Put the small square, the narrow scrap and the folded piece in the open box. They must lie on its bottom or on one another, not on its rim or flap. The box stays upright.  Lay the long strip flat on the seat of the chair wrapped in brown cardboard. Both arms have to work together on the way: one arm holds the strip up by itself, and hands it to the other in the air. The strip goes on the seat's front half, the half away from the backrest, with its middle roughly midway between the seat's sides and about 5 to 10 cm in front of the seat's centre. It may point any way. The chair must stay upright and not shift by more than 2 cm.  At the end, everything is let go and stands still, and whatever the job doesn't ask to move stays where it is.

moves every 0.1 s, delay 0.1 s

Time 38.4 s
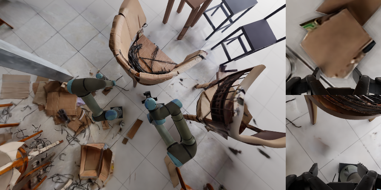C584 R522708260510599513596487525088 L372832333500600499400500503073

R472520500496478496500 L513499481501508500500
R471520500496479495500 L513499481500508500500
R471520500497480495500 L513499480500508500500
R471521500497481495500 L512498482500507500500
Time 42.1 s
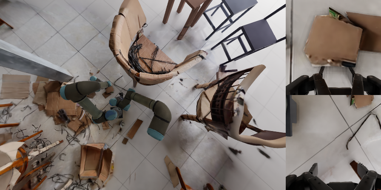C584 R445772270513597521476483596088 L363830316512598488428500430053

R448557521499477502500
R449557523500478503500
R451556521501478503500
R453555521502479503500
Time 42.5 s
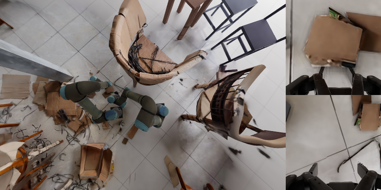C584 R427792278503597522450482585088 L363830315512598487428500430053

R459548518503481503500
R465542515503483504500
R477528510502489503500
R485520507501493501500
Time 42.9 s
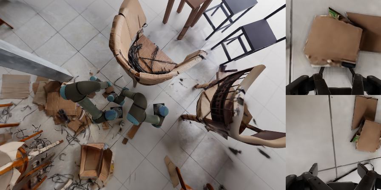C584 R412808284493597525433477571088 L363830315512598487428500430053

R494508504
R498504502
hold
hold
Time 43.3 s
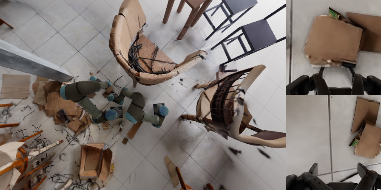C584 R410812285492596525430476568088 L363830315512598487428500430053

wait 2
R498509499497501498500 L499500501
R495517498494501495500 L498500502
R491532494489502490500 L499500503500502500500
R489540492486503486500 L500500503500505500500
R489542492487503487500 L501501504500507500500
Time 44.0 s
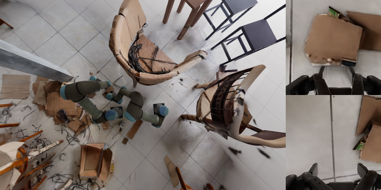C584 R408819284500599517430488570088 L363830316512598487428500431053

R491538494489502489500 L501501505500508500500
R495527497494501494500 L501501505500507500500
R496520500497501497500 L501500504500507500500
R499511501 L503500500500504500500
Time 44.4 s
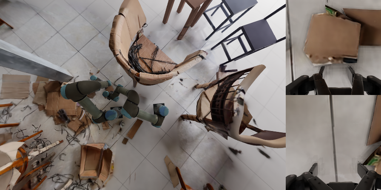C584 R404831282512599505431505572088 L363830318511598486422500438053

R498507502 L505500497
R499503501 L506500494
L506499495
L504499497
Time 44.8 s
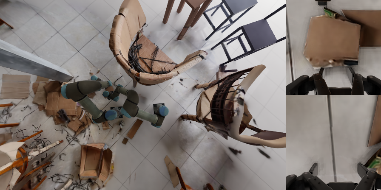C584 R404833282512599505431505573087 L364831317511598486420500440053

L502499499
L501500498
L501500498
L501500498
L501500498
L501500498
L501500498
R500501500 L502498498500502499500
R500500500 L503495497500504498500
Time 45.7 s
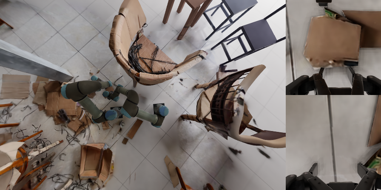C584 R404833282512599505431505573087 L365830317510599487420500440053

L503491498501508497500
L503488498501510496500
L503489498502510493500
L504490497502508490500
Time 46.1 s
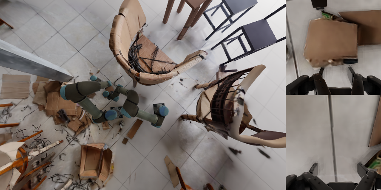C584 R404833282513599505431505573087 L365828317512599488416503446053

R500500502 L504493497503506486500
R499500502 L505494496504504484500
R499500502 L505496495502500482500
R499500503 L506497494499497482500
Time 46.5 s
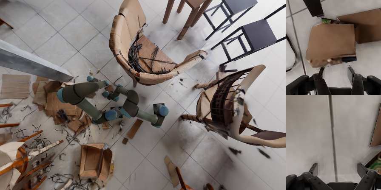C584 R404833282513599504431506573087 L366824317528596492414521454053

R499500503 L506497493496492481500
R499499503 L506497492495488480500
R499499503 L505498493496481481500
R499500502 L505498494498476482500
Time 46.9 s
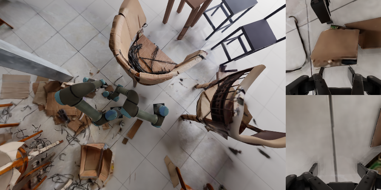C584 R404833282513599504431506573087 L368823316551586494427539444053

R499500502 L502495499504474481500
L499491502510475479500
L497487505518483481500
L498485504522490484500
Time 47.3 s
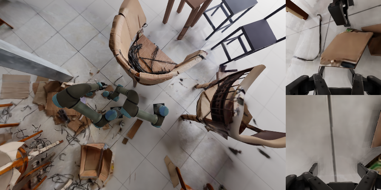C584 R404833282512599505431505573087 L368820316569570517459558430053

L502486499526509495500
L506488494527521505500
L510491490524533513500
L510492489521535515500
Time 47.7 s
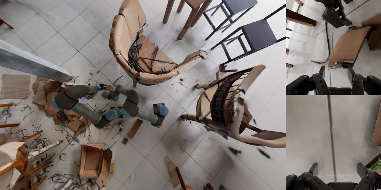C584 R404833282512599505431505573087 L369816315575559528455578456053

L510495486511543515500
L509496482503548515500
L507496480497553512500
L505495478496553508500
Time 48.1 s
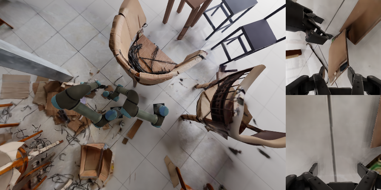C584 R404833282512599505431505573087 L373815309571570495430571498053

L501493479496554500500
L499491480494553496500
L497492484494543493500
L498494487495534494500
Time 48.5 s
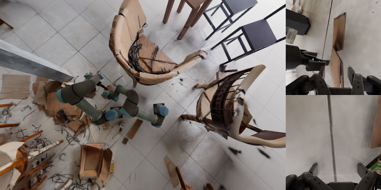C584 R404833282512599505431505573087 L373812301552569449442572538053

L498495493497517496500
L500494498499508498500
L500496500500500500460
L500497500500500500460
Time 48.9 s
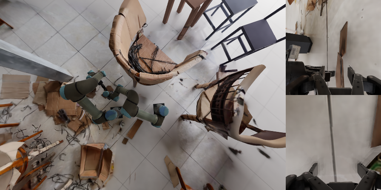C584 R404833282512599505431505573087 L372810299542565436455576547052

L500499500500500500460
L500499500500500500466
L500499501500500500481
L500499500500500500488
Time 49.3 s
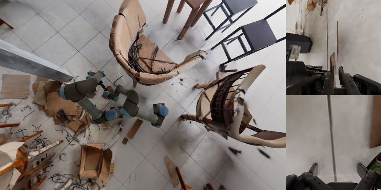C584 R404833282512599505431505573087 L372810299542565436455576547013

L500499500500500500488
L500500499500500500488
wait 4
R503493497 L500497500
R506487494 L500495500
R508469494503499503500 L500490500
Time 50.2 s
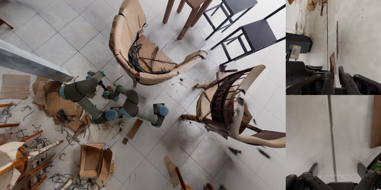C584 R405832282512599505432505573087 L372810299542565436455576547013

R508456495506498506500 L500487501
R507438501511498511500 L500484501
R505431505514497514500 L500485501
R503436507514498513500 L500488501
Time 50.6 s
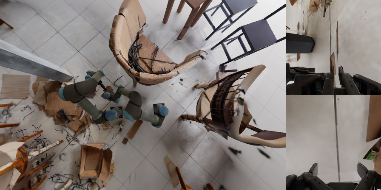C584 R408816281504599514430493571087 L372805299542564436455576547012

R502448505511498511500 L500491501
R501472502506499505500 L500495501
R501487500502499503500 L500498501
hold
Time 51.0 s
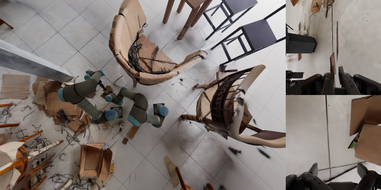C584 R408800283492596526431476568087 L372802299542564436455576547012

hold
hold
hold
hold
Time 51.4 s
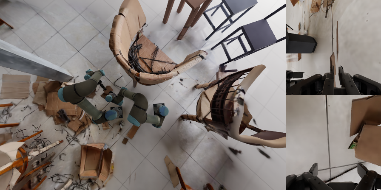C584 R408800283492596525431476568087 L372802299542565436455576547012

hold
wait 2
R503494498499508501500 L496498497500499500490
R505488496497515503500 L492497494500497500490
R511474491494533507500 L481494486500494500490
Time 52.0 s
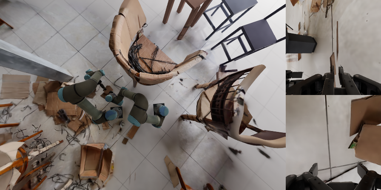C584 R409799282492596525434476571087 L372802299543565437454576547012

R515464487492545510500 L474492480499491500490
R521451482490557511500 L465488471499488499490
R523446479489558510500 L461486467499486499490
R526437473488555507500 L458485463500484499490
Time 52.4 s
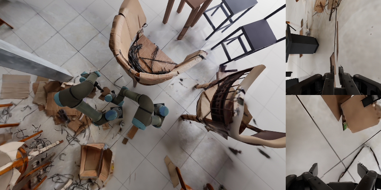C584 R415785277493598519486480597087 L362799291550564442449576540012

R528432469488552505500 L458485462500484500490
R530426464489543501500 L460486461500483500490
R530425462490536499500 L460485460500484500490
R530423461491526497500 L461486459500483500490
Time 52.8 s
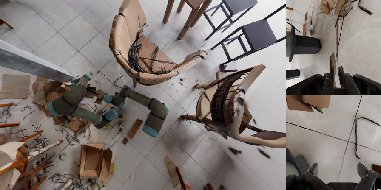C584 R425760266497600508547494588087 L348794277561564453443576529012

R530424461492521497500 L462486458500483501490
R531423461492517497500 L463487457500483501490
R532424461493515497500 L464486456500483501490
R533423464493515498500 L465486455500483501490
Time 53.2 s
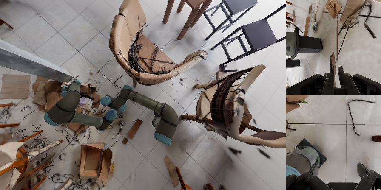C584 R436733252502600497568501573087 L334789262569564467437576516012

R533423467493515498500 L466486454500483502490
R534422470491516499500 L468486454500483502490
R536421471491517500500 L469485453500483502490
R537421473490519501500 L471485452500482502490
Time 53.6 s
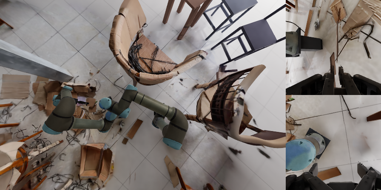C584 R449705240503599487581505558087 L322784246573566482433575502012

R538421473489521501500 L472485451500482502490
R538422474488522502500 L474486449500482502490
R540423473487523502500 L475486449500482502490
R540424472487524502500 L477486448500482501490
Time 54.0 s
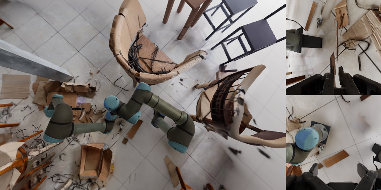C584 R463677230496596473593513534087 L312778228574568499433573487012

R540424470487525502500 L479486448500482501490
R540424470488527504500 L482487446499482500490
R540424470488528505500 L484487446499481500490
R539424469489530506500 L486486445499481500490
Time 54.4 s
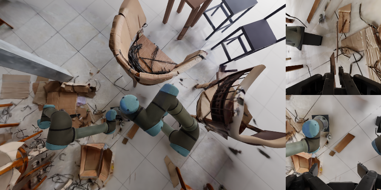C584 R478649219482590461598520500087 L305773209571569515436572472012

R537425467490530507500 L488486445500482500490
R536427462493531509500 L490486444499482500490
R535429459495531510500 L492486444499482499490
R531434449498532512500 L494486444499482500490
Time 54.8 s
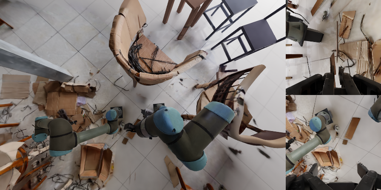C584 R491622206459583462588527462087 L300767190565569530444571457012

R526438443499533514500 L496487444500482500490
R516448433504533516500 L499488444499483500490
R508452428508533518500 L501488443499483500490
R494464422515531519500 L503488443499483500490
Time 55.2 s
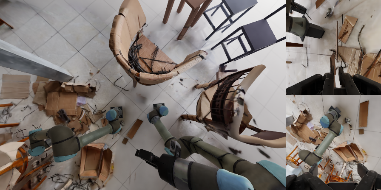C584 R500601185433573486560541431087 L299762169557570543455570445012

R488470417517529519500 L504489442500483501490
R477483415522525518500 L506490443500483500490
R472489415524521518500 L507490443499483501490
R466501420526514517500 L510490444499483501490
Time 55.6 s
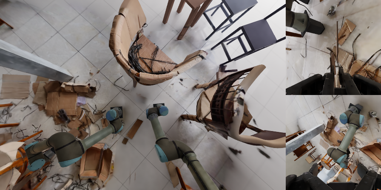C584 R495591154420553527521568430087 L300757149546571554466570437012

R465506419528511516500 L512490443499483501490
R464515420529504513500 L514490444500483501490
R466518420530499512500 L515491444500482501490
R469524422530491509500 L517491445500482501490
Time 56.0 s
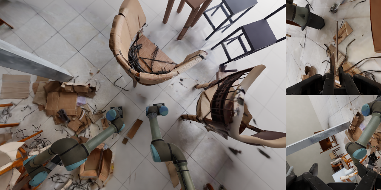C584 R482594124416522550499591457087 L304753129532572561480568430012

R471524423530488508500 L518492445500481500490
R477531421531481504500 L520492446500481500490
R481534421532478501500 L520493446500481500490
R490544425532474496500 L522493446500481501490
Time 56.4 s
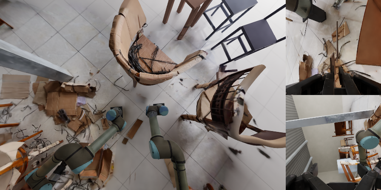C584 R472604095407497538495600495087 L311749109516573567496568427012

R496551427531474494500 L522493446501481500490
R505562437531474491500 L524494447501480500490
R509568443531475490500 L524495446501480500490
R513577459531478487500 L525497447500480500490
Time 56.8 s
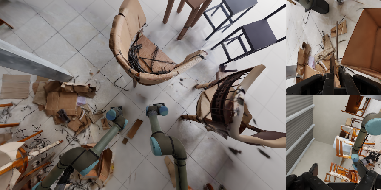C584 R471625070400497504498594533087 L318746090499573569513568428012

R514582468531480486500 L525498447500480500490
R514587485529483485500 L525503448500480500490
R514589490528484485500 L525507448501480500490
R516589502526487484500 L521519454501482500490
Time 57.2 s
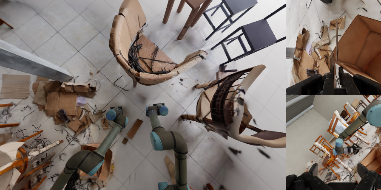C584 R475651059402514484501577563087 L326745073484573567528568432012

R518589507525488483500 L517527460501484500490
R520585514523491483500 L510534474500489500490
R520582517521492484500 L506535482500493500490
R516561517516495488500 L501529493
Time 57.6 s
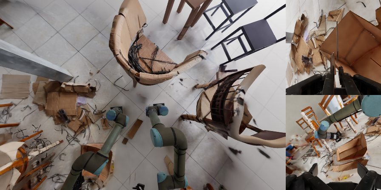C584 R482687061413543478504550586087 L332753058470573562542568440012

R512543515511496491500 L500523496
R506517508505499496500 L500512500
R502507505 L500507500
L500503500
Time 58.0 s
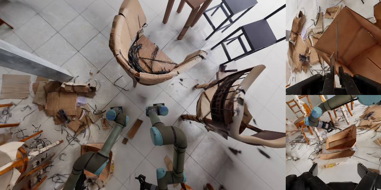C584 R486702065418555481504538592087 L332760056469573561543568441012

L500503500
L500503500
L500503501
L500502501
hold
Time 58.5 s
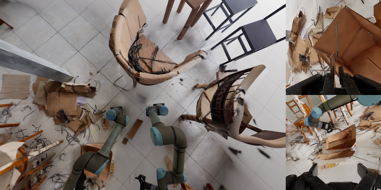C584 R486702066418555482505538592087 L332760056469573561543568441012

hold
hold
L502507498500499499490
L505514496500498498490
L509535493501497497490
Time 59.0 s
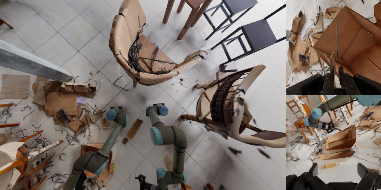C584 R486702066418555482505538592087 L332762056469573561543568441012

L512550492501496496490
L509563493501496496490
L505564495500497496490
L498560499499499499490
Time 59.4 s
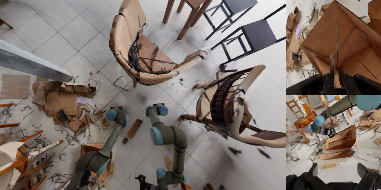C584 R486702066418555482505538592087 L335779054469574560549566444012

L495554502
L490545506499502502490
L489539508500503502490
L487531510500503503490
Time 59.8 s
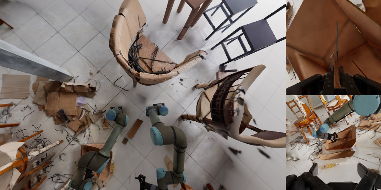C584 R486702066418555482505538592087 L333797054469574559548566442012

L487526511501503503490
L488521510501503503490
L490518509501503502490
L493512506
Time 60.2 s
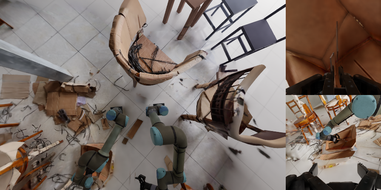C584 R486702066418555482505538592087 L329806058469573561544568441012

L495508505
L498504503500500501540
L500503502500500501540
L501502501500500500540
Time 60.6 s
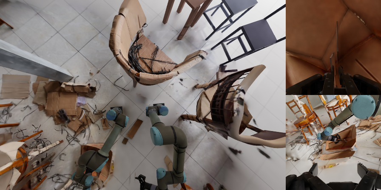C584 R486702066418555482505538592087 L327808059469572562543569441019

L501499499500500500540
L501499499500500500528
L500499500500500500516
hold
